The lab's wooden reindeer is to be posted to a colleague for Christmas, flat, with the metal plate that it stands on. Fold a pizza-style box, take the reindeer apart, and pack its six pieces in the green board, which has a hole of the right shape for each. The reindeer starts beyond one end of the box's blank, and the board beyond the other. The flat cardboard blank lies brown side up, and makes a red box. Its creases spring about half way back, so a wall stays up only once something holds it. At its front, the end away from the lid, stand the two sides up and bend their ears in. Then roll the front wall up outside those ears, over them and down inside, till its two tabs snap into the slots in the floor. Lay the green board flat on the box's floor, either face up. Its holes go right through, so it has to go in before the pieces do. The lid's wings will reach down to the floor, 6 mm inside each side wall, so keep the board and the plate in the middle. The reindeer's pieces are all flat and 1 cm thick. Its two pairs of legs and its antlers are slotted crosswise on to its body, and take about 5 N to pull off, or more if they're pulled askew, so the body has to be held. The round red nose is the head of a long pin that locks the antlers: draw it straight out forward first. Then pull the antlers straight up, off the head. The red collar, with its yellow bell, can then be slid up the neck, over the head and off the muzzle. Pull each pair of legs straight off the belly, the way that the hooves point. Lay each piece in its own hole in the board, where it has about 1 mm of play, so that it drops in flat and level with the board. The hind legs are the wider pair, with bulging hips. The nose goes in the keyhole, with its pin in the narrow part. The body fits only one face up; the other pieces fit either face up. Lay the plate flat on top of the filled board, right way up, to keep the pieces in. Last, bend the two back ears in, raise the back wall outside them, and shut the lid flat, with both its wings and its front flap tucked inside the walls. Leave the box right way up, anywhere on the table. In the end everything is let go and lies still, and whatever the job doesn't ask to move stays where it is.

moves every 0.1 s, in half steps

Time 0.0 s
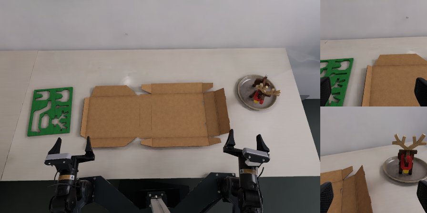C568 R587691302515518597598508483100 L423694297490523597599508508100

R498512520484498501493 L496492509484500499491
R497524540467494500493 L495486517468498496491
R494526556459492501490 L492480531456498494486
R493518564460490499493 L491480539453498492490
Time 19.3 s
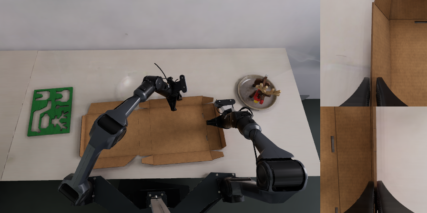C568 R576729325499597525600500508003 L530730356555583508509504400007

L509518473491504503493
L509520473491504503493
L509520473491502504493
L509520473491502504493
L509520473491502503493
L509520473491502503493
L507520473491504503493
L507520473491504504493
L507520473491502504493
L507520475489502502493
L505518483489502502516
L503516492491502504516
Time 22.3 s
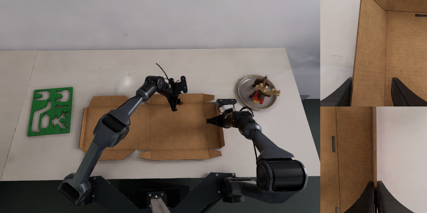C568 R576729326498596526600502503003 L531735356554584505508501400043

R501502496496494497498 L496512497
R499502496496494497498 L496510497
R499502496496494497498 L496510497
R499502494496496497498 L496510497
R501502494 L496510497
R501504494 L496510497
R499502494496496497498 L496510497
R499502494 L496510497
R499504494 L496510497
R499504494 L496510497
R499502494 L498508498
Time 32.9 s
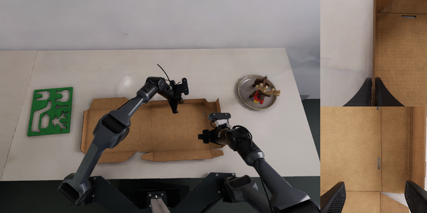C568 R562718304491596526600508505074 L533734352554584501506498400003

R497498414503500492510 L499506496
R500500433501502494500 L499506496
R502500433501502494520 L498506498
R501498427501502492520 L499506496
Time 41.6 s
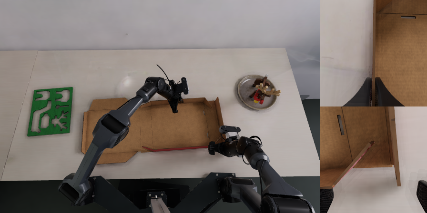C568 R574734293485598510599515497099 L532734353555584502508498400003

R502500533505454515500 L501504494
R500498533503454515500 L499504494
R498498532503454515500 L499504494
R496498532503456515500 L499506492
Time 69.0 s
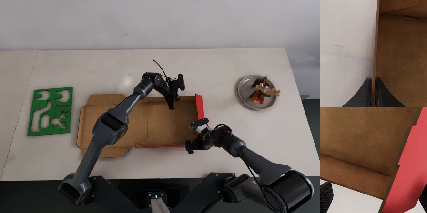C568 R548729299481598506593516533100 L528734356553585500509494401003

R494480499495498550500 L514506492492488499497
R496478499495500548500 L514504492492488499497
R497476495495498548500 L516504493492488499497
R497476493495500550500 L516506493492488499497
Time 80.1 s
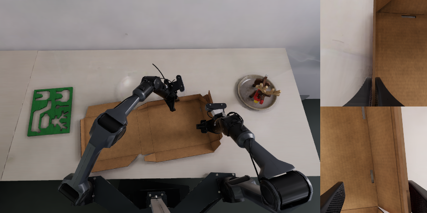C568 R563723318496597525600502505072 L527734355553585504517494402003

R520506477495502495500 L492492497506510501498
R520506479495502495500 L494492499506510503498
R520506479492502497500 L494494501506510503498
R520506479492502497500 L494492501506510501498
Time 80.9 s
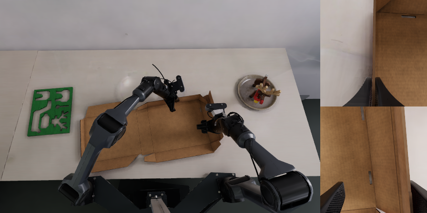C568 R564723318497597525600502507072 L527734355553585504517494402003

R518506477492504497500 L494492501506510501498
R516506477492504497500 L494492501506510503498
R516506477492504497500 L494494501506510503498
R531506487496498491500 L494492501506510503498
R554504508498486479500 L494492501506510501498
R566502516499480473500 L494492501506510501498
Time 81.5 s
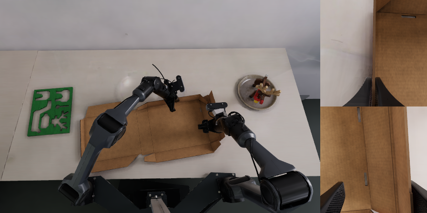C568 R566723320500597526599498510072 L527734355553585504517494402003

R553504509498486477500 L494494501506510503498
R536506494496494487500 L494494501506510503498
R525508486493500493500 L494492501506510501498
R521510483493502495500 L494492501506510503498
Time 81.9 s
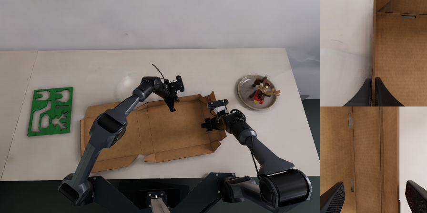C568 R570723322503596528598492516072 L527734355553585504517494402003

R519510483493502495500 L494492501506510503498
R519508483493502495500 L494492501506510503498
R519510483493502495500 L494492501506510501498
R520510481493502495500 L494492501506510503498
R519508483493502495500 L494494501506510503498
R520510481493502495500 L494492501506510501498
R520510481493502495500 L494492501506510501498
R520510481491502494500 L494492501506510503498
R520510481491502494500 L494494501506510503498
R520510481491502494500 L494492501506510503498
R520508481493502495500 L494492501506510501498
R520508481493502495500 L494492501506510501498
R518508481493502495500 L494492501506510503498
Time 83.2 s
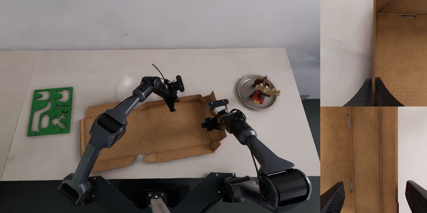C568 R570723323504596528598491516072 L527734355553585504517494402003

R516508480492502497500 L494492501506510503498
R516508480492502497500 L494492501506510503498
R516508480492502497500 L494492501506510501498
R514508480492504497500 L494492501506510501498
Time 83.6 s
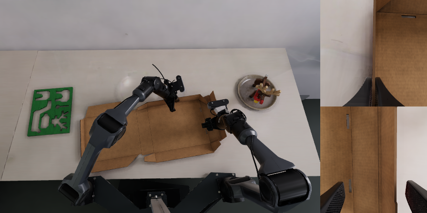C568 R570723323504596528598491516072 L527734355553585504517494402003

R514508480492504497500 L494492501506510503498
R520512477489504502480 L494492501506510503498
R527516476487502506480 L494492501506510503498
R529518475486502510470 L494492501506510501498
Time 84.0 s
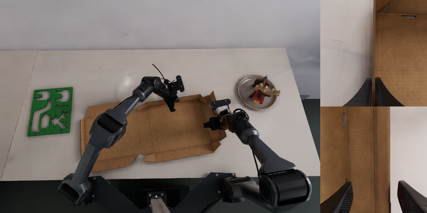C568 R573723323502596527598493516047 L527734355553585504517494402003

R525520474486502510479 L494492501506510501498
R519518473486502508490 L494492501506510503498
R517520473486502508480 L494492501506510503498
R519520471486502510480 L494492501506510501498
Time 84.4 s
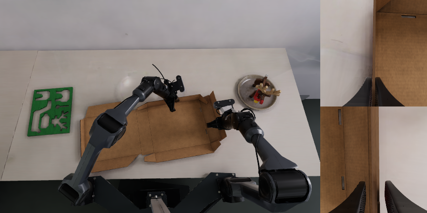C568 R575724322497597525599498516018 L527734355553585504517494402003

R519520471486502510490 L494492501506510503498
R511518472486502508500 L494494501506510503498
R505516470489502504500 L494492501506510501498
R503514472489502502500 L494492501506510503498
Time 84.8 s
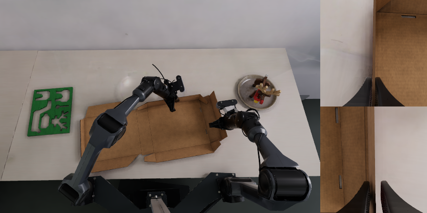C568 R576725322494597523599502517013 L527734355553585504517494402003

R505512472489502502500 L494492501506510503498
R505510474490502500500 L494492501506510503498
R503510474490502500500 L494492501506510501498
R503512474490502500500 L494492501506510501498
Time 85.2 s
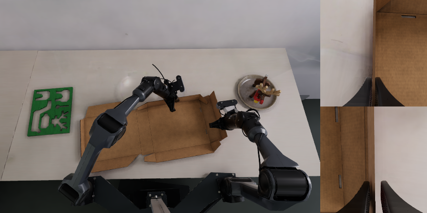C568 R577725322494597523599502517013 L527734355553585504517494402003

R503512474489502502500 L494492501506510503498
R503510474489502502500 L494492501506510503498
R503510474490502500500 L494492501506510503498
R503510474490502500500 L494492501506510503498
R503510474490502500500 L494492501506510501498
R503510474490502500500 L494492501506510503498
R503510474490502500500 L494492501506510503498
R503510474490502500500 L494492501506510501498
R503510474490502500500 L494492501506510503498
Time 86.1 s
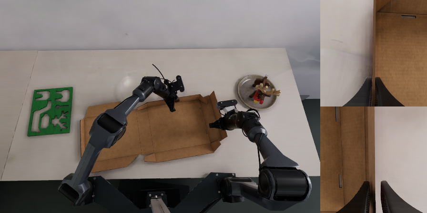C568 R577725322494597523599502517013 L527734355553585504517494402003

R503510474490502500500 L494494501506510503498
R502510478492502501500 L494492501506510503498
R502506486 L494492501506510503498
R503502492 L494492501506510503498
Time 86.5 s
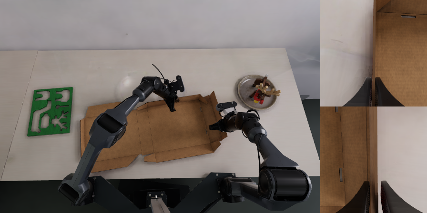C568 R576726319494598519599503517013 L527734355553585504517494402003

R503502496 L494492501506510501498
R503502496 L494492501506510501498
R503500496 L494494501506508503498
R503500496 L494494501506508503498
R503500496 L494494501504508503498
R500500498500502502500 L494492501504508501498
R498500498 L494492501506510501498
R496500499499502504488 L494494501506510503498
R494500501499502506488 L494494501506508503498
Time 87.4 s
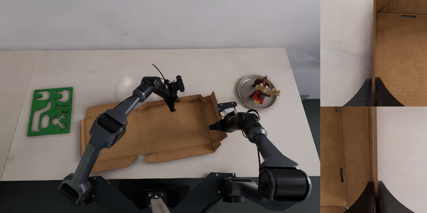C568 R576726319493598519599504516003 L528734354553585504517494402003

R496500501 L494494501506508503498
R497500504 L491492503506508503498
R498506502504502491500 L491492503506508503498
R498512502506502477498 L491492503506508503498
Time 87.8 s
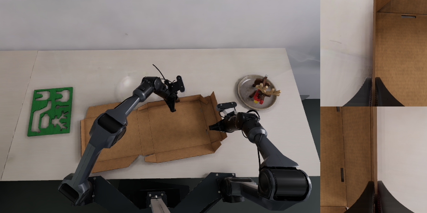C568 R576727319495598519599502517003 L528734354553585504517494402003

R498518502508504467498 L491494503506510503498
R496520501509504463498 L491494503506510503498
R498522502507504463498 L491494503506508501498
R498524502507504463498 L491494503506508501498
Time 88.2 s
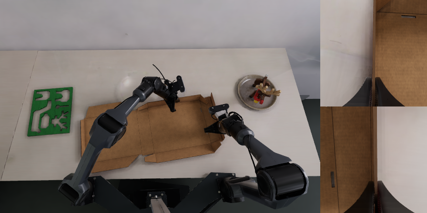C568 R576729319516596523597480517003 L528734354553585504517494402003

R498522502507504461498 L491494503506508503498
R496518501507504461498 L491494503506508503498
R496514501509504461498 L491494503504508503498
R494512501509502461498 L491494503504508501498
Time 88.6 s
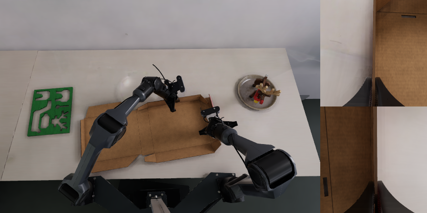C568 R575732318537589526590459515003 L528734354553585504517494402003

R494510501509502463498 L491494503506508501498
R493506503508502465498 L491494503504508503498
R495504503508502465498 L491494503504508503498
R493504503508502465498 L491494503504508503498
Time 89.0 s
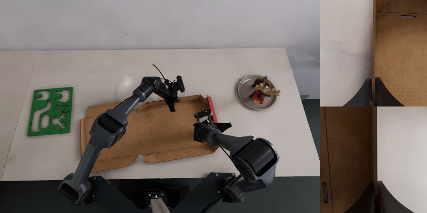C568 R574734318553579530580441513003 L528734354553585504517494402003

R493502503508502467498 L491494503504508503498
R493502503508502467498 L491494503504508501498
R495500503506502477498 L491494503504506501498
R497498504504502487498 L491494503504506501498
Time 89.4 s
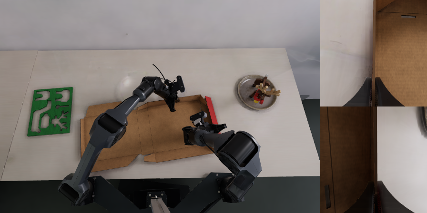C568 R573735318565569531570429511003 L528734354553585504516495402003

R501496504500500510498 L491494503504506503498
R505492505497500528498 L491494503504506503498
R507490505493500539498 L491494503504506501498
R507490505492500545498 L491494503504506501498
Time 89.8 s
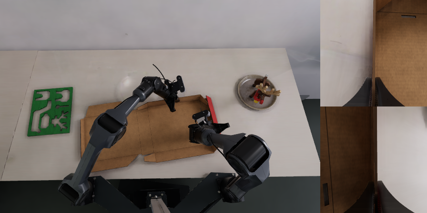C568 R574734318555578529579440513003 L528734354553585504517494402003

R507488505494500546498 L491494503504506503498
R505486505494500548498 L491494503504508503498
R505482505495500548498 L491494503504506501498
R503480505495500548498 L491494503504506501498
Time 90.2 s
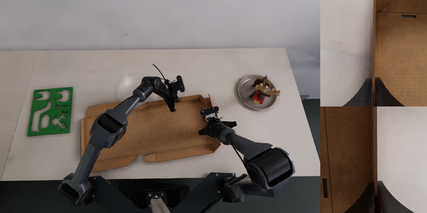C568 R575732318533591525591463515003 L528734354553585504517494402003

R501484504498500532514 L491494503504508503498
R499490504501500516514 L491494503504508503498
R497492504503500507510 L491494503504506501498
R497494506 L491494503504506501498
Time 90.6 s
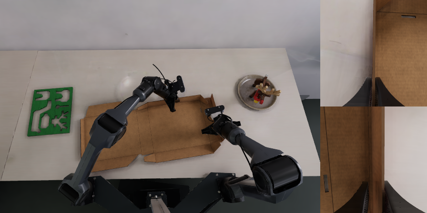C568 R576731318525594523595471515015 L528734354553585504516494402003

R497494506 L491494503504506503498
R497494506 L491494503506506501498
R495494505504498503516 L491494503504506501498
R495494505504498503516 L491494503504506503498
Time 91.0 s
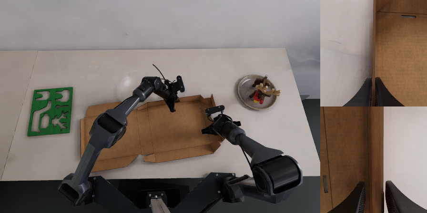C568 R576731318525594523595471515027 L528734354553585504516494402003

R495494505503500505508 L491494504504506503498
R495494505 L491494504504506501498
R495494505 L493494505504506501498
R495494505 L491494504506506501498
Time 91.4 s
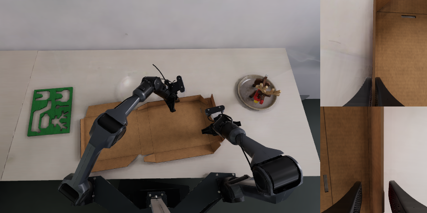C568 R576731318524594523595472515031 L528734354553585504516494402003

R497494506 L491492504506506501498
R497496506 L491494504504506501498
R497496506 L493494505504506503498
R497496506 L493494505506506501498
R497496504 L493494505504506501498
R497496504 L491494504506506501498
R497496506 L491494504506506501498
R497498504 L493494505506506501498
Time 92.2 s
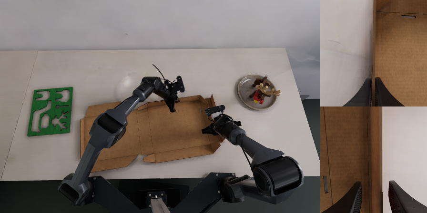C568 R576731318524594523595472515031 L528734354553585503516494401003

R497496506 L493494507506506501498
R497498504 L493494507506506501498
R497496504 L493494507506506501498
R497496504 L493494507506506501498
R497498504 L493494505506506501498
R490474498 L493494505504506501498
R485452491 L493494505504504501498
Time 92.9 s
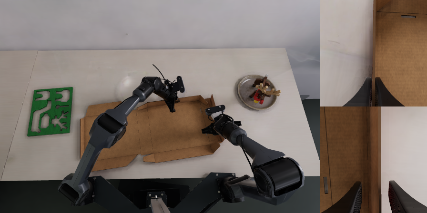C568 R576729318523594524595473514031 L528734354553585503515494401003

R482434476501498504500 L493494505
R482428464501498506500 L493494505
R487440445502498513540 L493494505
R492452430503498519540 L493494505
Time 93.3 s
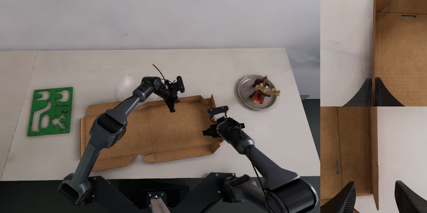C568 R573719312518595526597477513056 L528734354553585503515494401003

R495466424502496523534 L493494505
R497484414502496525524 L493494505
R501496417502498525515 L493494505
R500504423502498523506 L493494505
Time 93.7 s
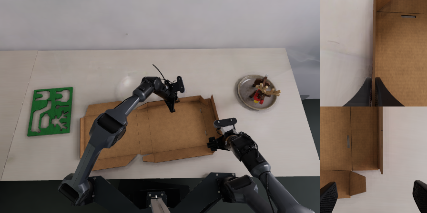C568 R573715299505596528599490514090 L528734354553585503515495401003

R498504443501498516500 L495494505
R499514459500498512509 L495494505
R499522471501498508509 L495494505
R498526477501498508505 L495494503
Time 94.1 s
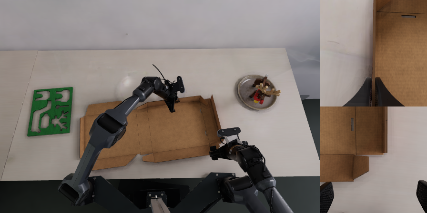C568 R574718291499596528599497514099 L528734354553585503514495401003

R496520487503498507500 L497494504
R497516493505498507500 L497494504
R497512495505498505500 L497494504
R497512495505498505500 L495494503
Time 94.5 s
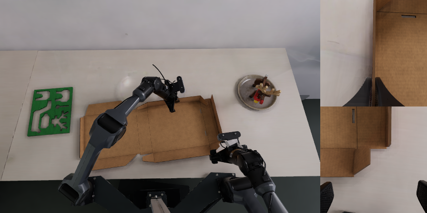C568 R574721289496596528599499515099 L527734354553585503514495401003

R497512495 L497494504
R497512495 L497496504
R498506500 L497494504
R497502504 L497494504
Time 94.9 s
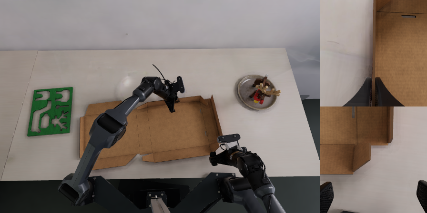C568 R574723287496596528599500515099 L527734354553585503514495401003

R497498506 L498494502
R497498506 L498494502
R497498506 L498494502
R497498506 L500494502
R497498506 L498496502
R497498506 L500496502
R497498506 L500494502
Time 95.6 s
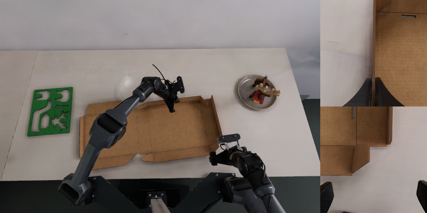C568 R574723288495596529599500515099 L527734354553585503514495401003

R497498504 L500494502
L499496504
L499496504
L500494502
L500494502
R496520491500502502500 L499496504
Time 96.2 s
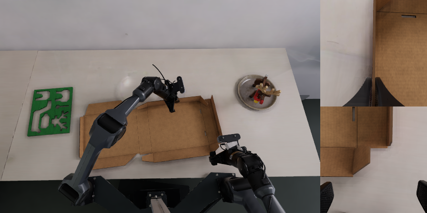C568 R573723288495595530599501515099 L527734354553585503514495401003

R491542484500504500500 L499498504
R491558480500506500500
R495560485502508498500 L500498502
R499558494500506498500
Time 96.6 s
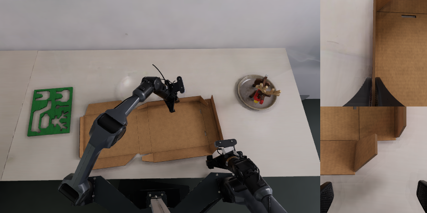C568 R572732285495595531599502513099 L527734354553585503514495401003

R500558500
R501540508
R500522512 L497498504
R500510514501500496500
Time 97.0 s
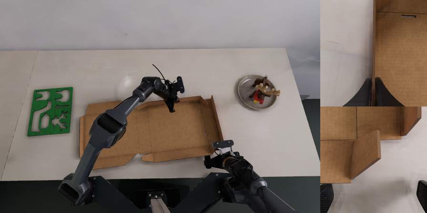C568 R571738286495595532599501512099 L527734354553585503513495401003

R502508513
R501498514498500498500
R498488520498496502500
R497480526497494504500
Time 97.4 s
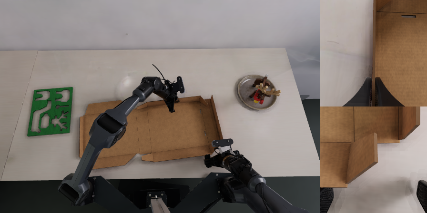C568 R572738287495595531599500514099 L527734354553585503513495401003

R497476528495496505500
R497478530492492509500
R496480534490488510500
R495484538489482514500
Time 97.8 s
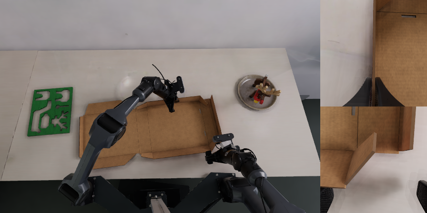C568 R571735291490596525598505519099 L527734354553585503513496401003

R495486540487482516500
R495490540487480518500
R495492540485478516500
R495496538485478514500
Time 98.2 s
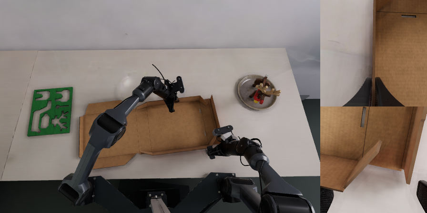C568 R570734296479597514594516531099 L527734354553585503513496401003

R496498534488482512500
R497498530490486510500
R498498522493492507500
R498498520493494507500
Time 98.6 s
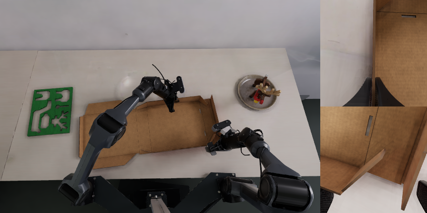C568 R570735299474596507590522538099 L527734354553585503513496401003

R500500522493492507500
R500500524490490508500
R500498524493492507500
R501498518495496505500
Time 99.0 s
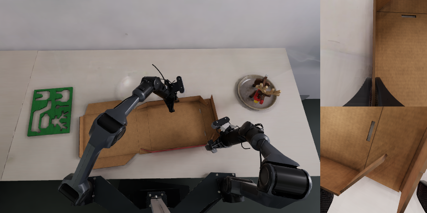C568 R570735301471596501587526543099 L527734354553585503513496401003

R501498514
R502498513
R502498513
R502498511
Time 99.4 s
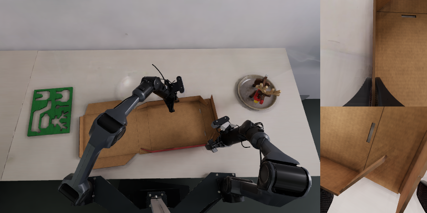C568 R570735301470595500586527543099 L527734354553585503513496401003

R502498511
R501498508
R501498508
R501498508
R501498508
R501498508
R501498508
